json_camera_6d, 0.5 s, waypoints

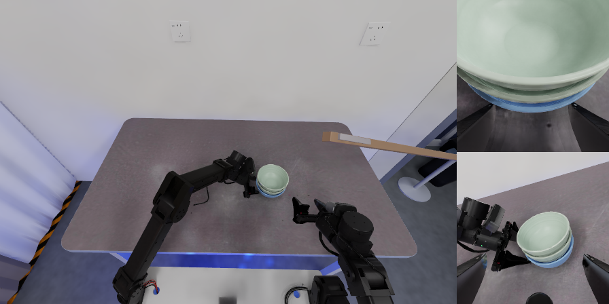R 251 160 647, -27 -45 85, 91 16 38, 89. L 127 156 914, 72 43 54, 6 74 -67, 67. Camera 822, 2 -66 -75
{"right": {"position": [0.251, 0.160, 0.647], "rotation": [0.304, -0.877, -0.372, 0.913, 0.157, 0.376], "gripper": 0.089}, "left": {"position": [0.127, 0.156, 0.914], "rotation": [0.691, -0.519, -0.503, 0.064, 0.737, -0.673], "gripper": 0.067}}

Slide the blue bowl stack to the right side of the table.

{"right": {"position": [0.251, 0.160, 0.647], "rotation": [0.304, -0.877, -0.372, 0.913, 0.158, 0.376], "gripper": 0.089}, "left": {"position": [0.138, 0.156, 0.917], "rotation": [0.690, -0.521, -0.503, 0.076, 0.742, -0.666], "gripper": 0.067}}
